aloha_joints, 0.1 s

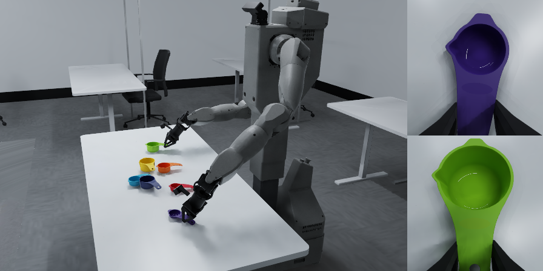R joints 2 -9 12 95 -39 -43 -42, 574 -221 40, 61 -19 -77, -29 -96 0, 32. L joints 40 43 -42 -30 9 4 57, 664 562 20, 33 -34 -88, -73 -69 -1, 36. Torso joints -231. Base. Camera 1015 1865 873, -29 -89 -34, -95 31 0
[0.690, 0.758, -0.736, -0.531, 0.162, 0.075, 1.003, 0.40, 0.039, -0.159, 0.205, 1.650, -0.684, -0.744, -0.726, 0.35, -0.231, 0.000, 0.000, 0.000]

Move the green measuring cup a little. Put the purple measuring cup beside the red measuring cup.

[0.689, 0.759, -0.736, -0.540, 0.162, 0.088, 1.003, 0.24, 0.038, -0.159, 0.205, 1.651, -0.683, -0.745, -0.728, 0.24, -0.231, 0.000, 0.000, -0.001]
